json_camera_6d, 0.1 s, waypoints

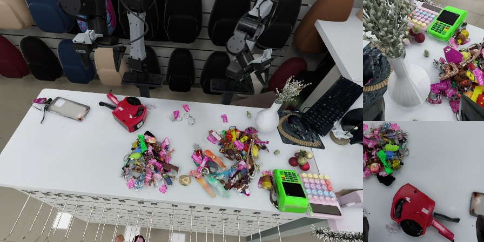R -254 -175 645, -6 90 43, -100 -9 3, 98. L 294 -127 766, 45 89 3, -85 44 -29, 68. Camera 748, 4 -57 -82
{"right": {"position": [-0.254, -0.175, 0.645], "rotation": [-0.067, 0.430, -0.900, -0.996, -0.087, 0.033], "gripper": 0.098}, "left": {"position": [0.294, -0.127, 0.766], "rotation": [0.273, -0.108, -0.956, -0.851, 0.436, -0.293], "gripper": 0.068}}

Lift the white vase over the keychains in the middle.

{"right": {"position": [-0.254, -0.175, 0.645], "rotation": [-0.067, 0.430, -0.900, -0.996, -0.087, 0.033], "gripper": 0.098}, "left": {"position": [0.315, -0.127, 0.772], "rotation": [0.280, -0.276, -0.920, -0.770, 0.508, -0.386], "gripper": 0.068}}
